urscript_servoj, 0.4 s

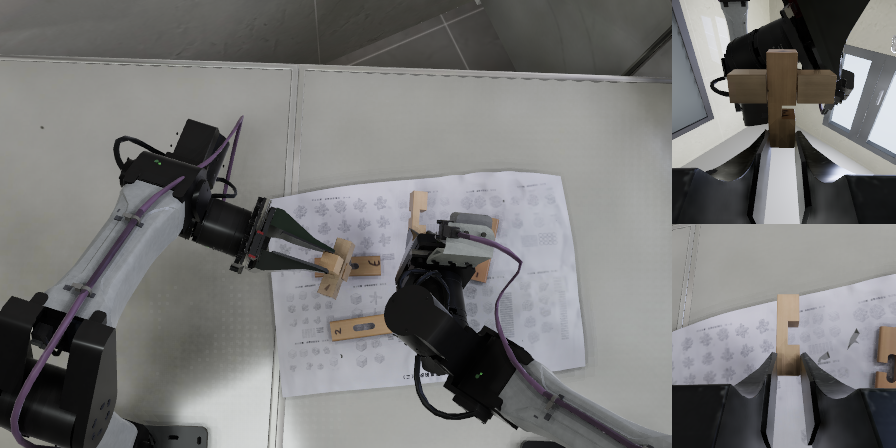R joints 56 88 39 12 45 41, 292 -62 91, 90 7 -43, -2 -98 -20, 19. L joints -15 106 67 -61 78 -79, 246 65 195, -29 -94 -20, 96 -29 0, 19. Camera 146 42 1028, 17 1 -99, 4 -100 0
servoj([0.9774, 1.5423, 0.6848, 0.2092, 0.7927, 0.7155]) # right
rq_move(200) # right
servoj([-0.2636, 1.8468, 1.1683, -1.0717, 1.3617, -1.3874]) # left
rq_move(200) # left

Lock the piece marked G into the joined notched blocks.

servoj([0.8002, 1.4699, 0.8066, 0.0651, 0.2525, 0.7937]) # right
rq_move(255) # right
rq_move(255) # left
